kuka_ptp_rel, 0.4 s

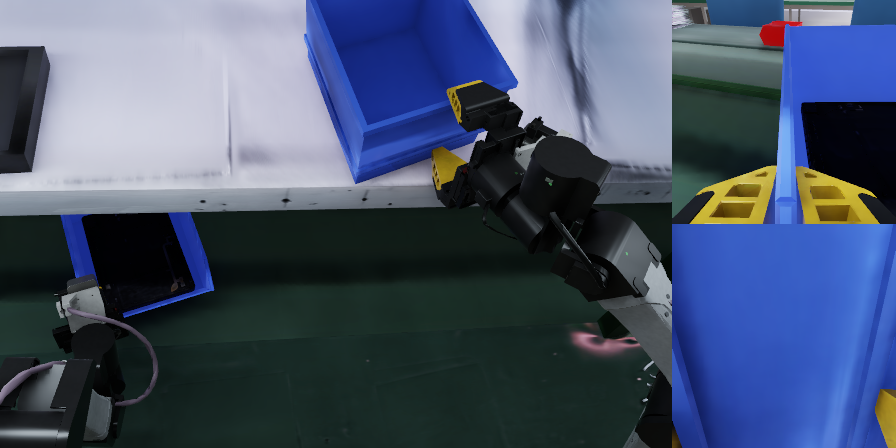R joints 50 105 134 -37 30 93, 381 -79 534, 93 34 -11, -10 -4 -99, 89. L joints -6 103 20 73 -23 -4, 396 424 116, 94 29 -16, 29 -96 0, 6. Camera -123 194 1074, 55 -17 -82, -12 -98 13

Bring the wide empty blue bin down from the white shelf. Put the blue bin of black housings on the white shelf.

R: PTP_REL {A1 0.01, A2 -0.83, A3 -0.69, A4 0.33, A5 0.02, A6 -0.11}
R: GRIP(72.3)
L: PTP_REL {A1 -0.32, A2 -6.06, A3 0.05, A4 -6.10, A5 -0.60, A6 0.19}
L: GRIP(0.0)
